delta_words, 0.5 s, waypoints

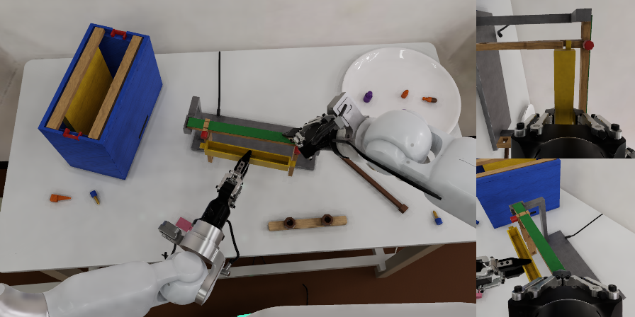R 97 846 428, -50 76 42, 65 0 76, 0. L 22 906 404, 46 0 89, 2 -100 -1, 28. Camera 1081, 0 91 40, 100 0 0

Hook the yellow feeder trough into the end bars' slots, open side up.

R up 1 away 4 cw 1 L right 2 down 3 away 4 ccw 1 tipright 1 close 28
